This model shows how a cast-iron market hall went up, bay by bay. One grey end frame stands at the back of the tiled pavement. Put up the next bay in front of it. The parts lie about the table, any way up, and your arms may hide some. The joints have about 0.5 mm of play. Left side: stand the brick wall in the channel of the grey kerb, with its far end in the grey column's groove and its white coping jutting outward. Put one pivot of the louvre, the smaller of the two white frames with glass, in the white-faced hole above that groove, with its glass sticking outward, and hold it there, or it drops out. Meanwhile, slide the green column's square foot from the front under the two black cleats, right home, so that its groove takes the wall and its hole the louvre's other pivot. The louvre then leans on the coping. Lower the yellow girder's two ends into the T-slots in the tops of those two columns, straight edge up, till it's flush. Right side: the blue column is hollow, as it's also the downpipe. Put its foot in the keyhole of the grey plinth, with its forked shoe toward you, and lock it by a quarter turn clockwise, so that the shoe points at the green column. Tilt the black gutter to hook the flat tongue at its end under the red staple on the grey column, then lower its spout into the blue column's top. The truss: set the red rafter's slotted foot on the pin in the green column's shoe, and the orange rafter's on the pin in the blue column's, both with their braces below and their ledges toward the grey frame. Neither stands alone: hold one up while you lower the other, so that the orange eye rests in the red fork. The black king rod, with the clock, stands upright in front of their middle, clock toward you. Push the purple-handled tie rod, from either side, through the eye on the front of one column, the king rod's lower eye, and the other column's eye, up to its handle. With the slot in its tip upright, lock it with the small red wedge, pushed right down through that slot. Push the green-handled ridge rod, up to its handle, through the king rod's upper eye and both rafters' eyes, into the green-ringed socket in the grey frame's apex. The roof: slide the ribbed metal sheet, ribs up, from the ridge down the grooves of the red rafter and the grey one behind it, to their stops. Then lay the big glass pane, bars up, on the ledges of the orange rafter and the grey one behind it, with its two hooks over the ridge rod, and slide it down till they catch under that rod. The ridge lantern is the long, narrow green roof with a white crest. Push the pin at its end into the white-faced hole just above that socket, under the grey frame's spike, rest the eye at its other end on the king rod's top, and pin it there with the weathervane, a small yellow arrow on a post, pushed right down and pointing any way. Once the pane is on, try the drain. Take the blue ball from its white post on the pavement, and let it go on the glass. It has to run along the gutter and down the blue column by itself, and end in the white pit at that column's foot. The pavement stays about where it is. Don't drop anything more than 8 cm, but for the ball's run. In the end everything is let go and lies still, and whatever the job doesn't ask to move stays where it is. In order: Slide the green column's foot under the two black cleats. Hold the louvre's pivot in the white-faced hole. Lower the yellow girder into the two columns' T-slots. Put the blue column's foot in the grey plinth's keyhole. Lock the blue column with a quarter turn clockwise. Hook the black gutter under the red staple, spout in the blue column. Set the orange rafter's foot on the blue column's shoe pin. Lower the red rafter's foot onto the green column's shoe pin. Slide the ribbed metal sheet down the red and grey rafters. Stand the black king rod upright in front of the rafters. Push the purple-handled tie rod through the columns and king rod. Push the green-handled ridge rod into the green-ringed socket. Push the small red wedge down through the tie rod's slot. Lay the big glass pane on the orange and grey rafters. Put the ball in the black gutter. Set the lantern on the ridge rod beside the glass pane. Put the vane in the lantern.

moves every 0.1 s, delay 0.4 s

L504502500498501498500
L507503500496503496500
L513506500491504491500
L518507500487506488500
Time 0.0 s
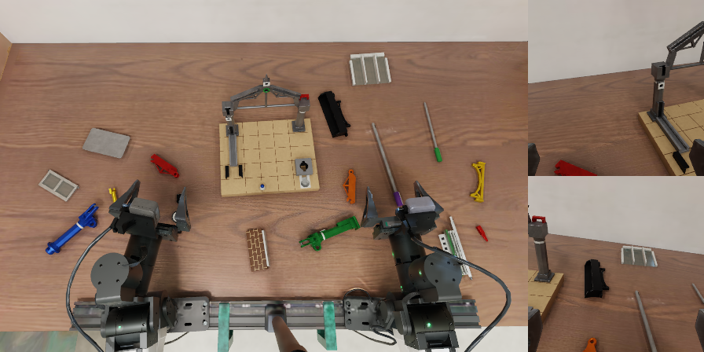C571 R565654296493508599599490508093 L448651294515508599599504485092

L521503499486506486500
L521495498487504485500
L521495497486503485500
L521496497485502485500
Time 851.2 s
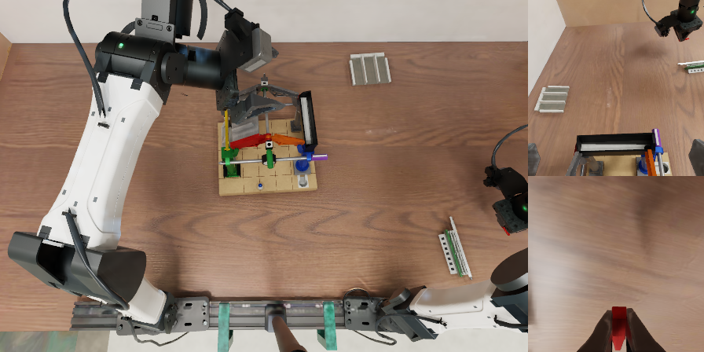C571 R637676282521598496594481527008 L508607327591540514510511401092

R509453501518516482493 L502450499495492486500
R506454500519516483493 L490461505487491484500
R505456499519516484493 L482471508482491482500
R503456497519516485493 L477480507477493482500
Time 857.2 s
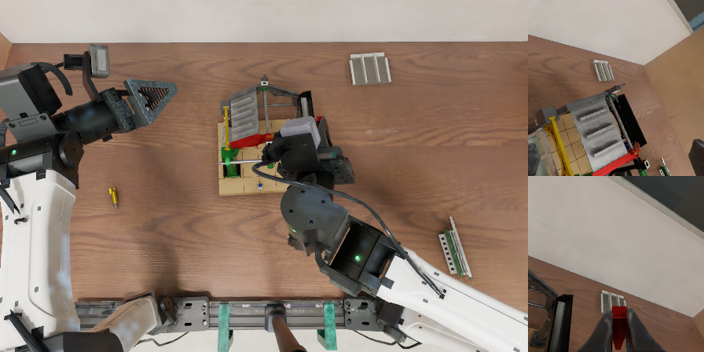C571 R519615311515508599587451491008 L455618325572532562560427468092

R468498500503495517493 L489501489505501517500
R468499499502495517493 L490500486504502517500
R465499499502495520493 L491502480502503517500
R459505499502494521493 L491506475500505518500
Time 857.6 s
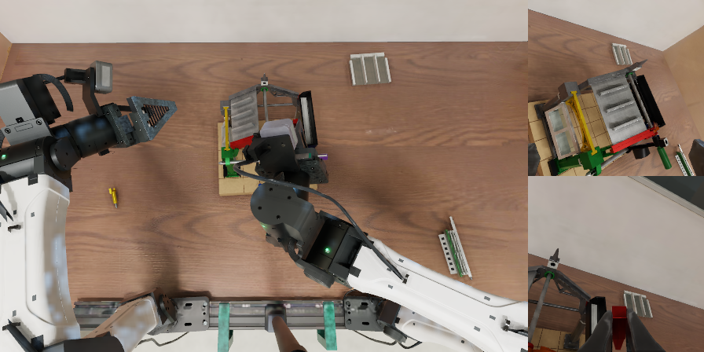C571 R510621313511510599592460493008 L453624319568543559568432472092

R468501498502495518493 L492501484504504516500
R468502497502495517493 L493500483504506515500
R465502497502496519493 L494502476501507514500
R460510496501495519493 L494504470499508515500
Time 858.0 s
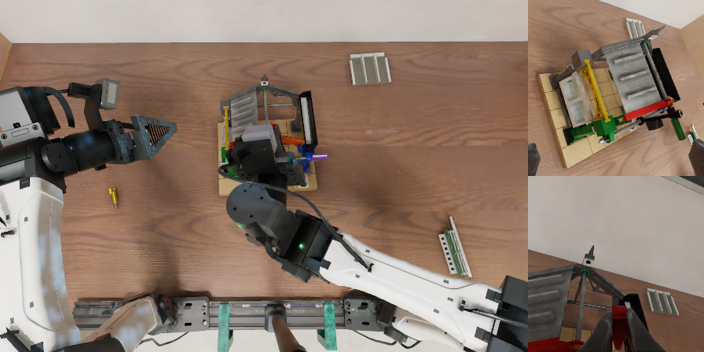C571 R501628314507512599595468497008 L452628311565554553573437474092

R468504496501496517493 L494499481503507514500
R469504495501496517493 L494496487505507512500
R468502495501496519493 L495495489504506510500
R466506494501495518493 L496496488503505509500
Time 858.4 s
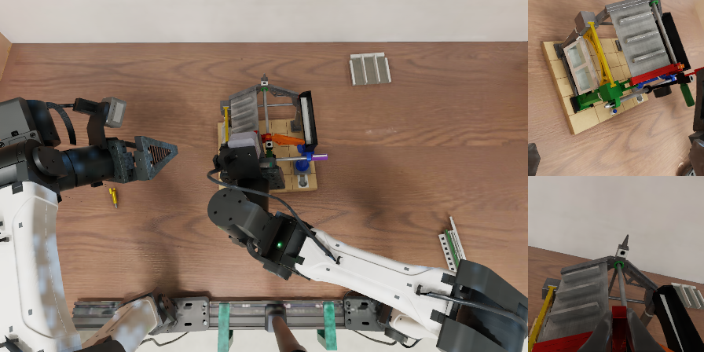C571 R493636314503514599597477500008 L452632302564563544576440474092

R469506494500496517493 L496496490503504508500
R473503494501496515493 L495495494504503507500
R477499494501497514493 L495494498504502506500
R480497494501497512493 L496493500504501505500
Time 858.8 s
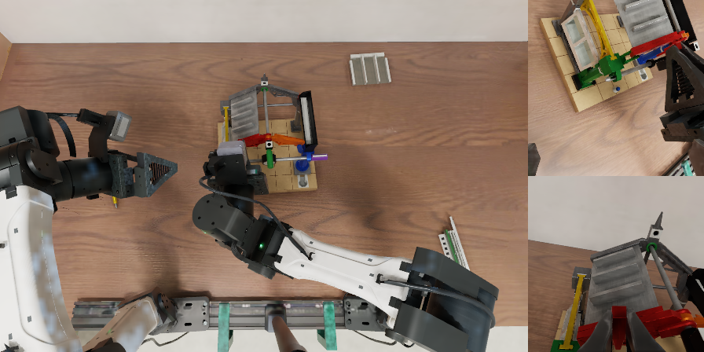C571 R486643313500515599599485503008 L452633297563567539578445470092

R482496495501498511493 L496493501504500505500
R483494495501498511493 L496493501503500504500
R483493495501498511493 L497493500503500504500
R483490495502498511493 L497493501504500504500
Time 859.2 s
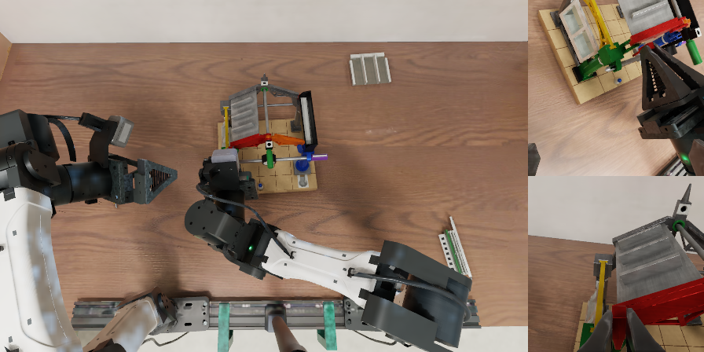C571 R482649313497516599600491504008 L452633296562568538578447468092

R484490496502498510493 L497493500503500504500
R486491496502498509493 L497493500503500504500
R487490496502498508493 L497493500503500504500
R488491495502498507493 L497493500503500504500
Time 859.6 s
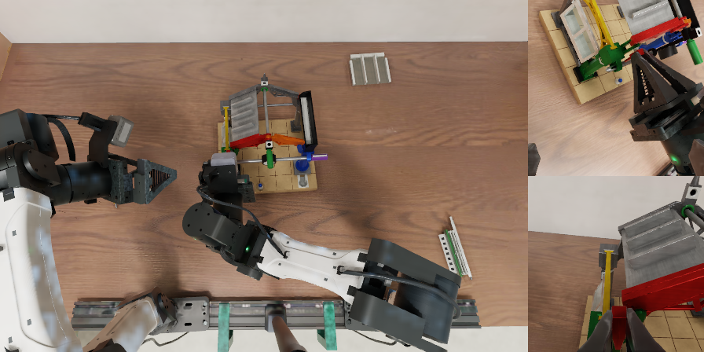C571 R481652312497517598600494504008 L452633296562569538578447468092

R488491495501498506493 L497493500503500504500
R489491495501498506493 L498495500503500503500
R489491495501498506493 L498496500502500503500
R489491495501498506493 L498496500502500502500
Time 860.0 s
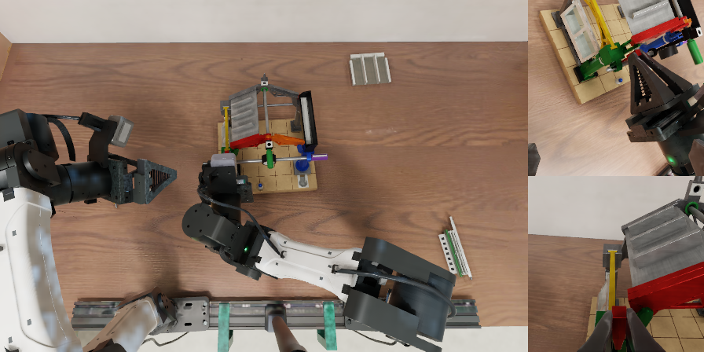C571 R480652313496516599600496505008 L452633296562569538579448468092

R489491495501498506493 L498496500502500502500
R489491495501498506493 L498496500502500502500
R491491496501498505493 L498496500502500502500
R494491499501499504493 L498496500502500502500
R496494500 L499496500502500502500
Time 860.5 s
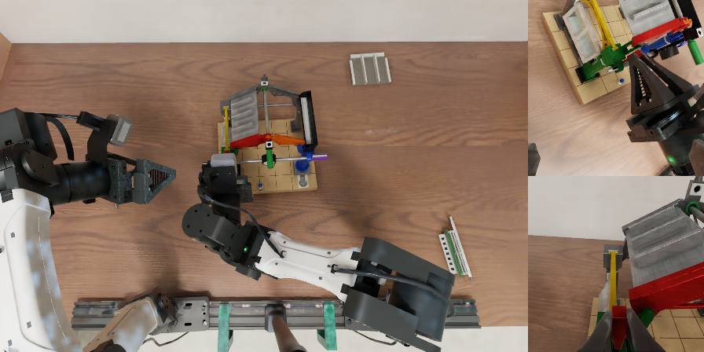C571 R479652312496516599600497505008 L452633296561569538579448468092

R497494500 L499497500
R497494500
R498495500
R498495500
